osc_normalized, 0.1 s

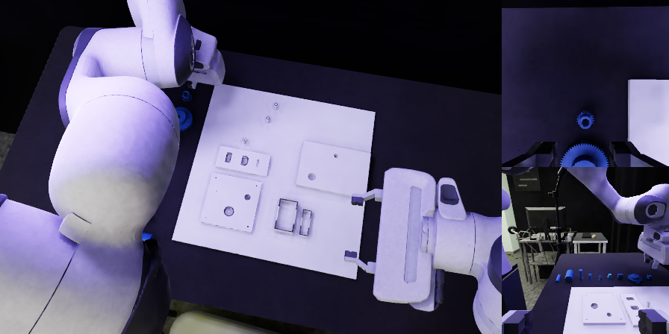R 449 -185 210, -1 95 -31, 100 2 0, 77. L 716 202 81, 0 0 -100, 2 -100 0, 39. Camera 305 -50 807, 33 7 -94, 22 -98 0

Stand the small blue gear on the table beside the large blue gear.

[0.000, 0.000, 0.000, 0.000, 0.000, 0.000, -1.00, 0.002, -0.002, 0.000, 0.000, 0.000, 0.000, 0.01]
